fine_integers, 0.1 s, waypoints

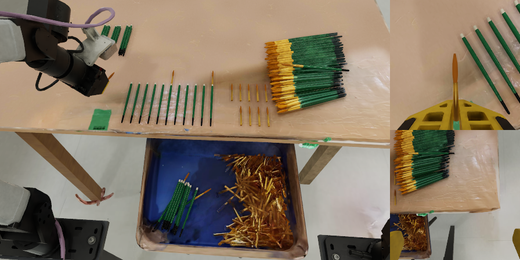R 270 -355 311, 46 0 -89, 0 -100 0, 94. L 339 277 76, 42 -18 -89, -49 -87 -6, 4. Camera -85 2 561, 53 7 -84, 7 -100 -4
26998,-35455,31057,30494,-14,7398,9440,33876,27654,7585,28901,-7736,7201,407

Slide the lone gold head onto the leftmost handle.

26986,-35447,31061,30496,-11,7396,9440,38699,25715,6836,28974,-7771,6989,0
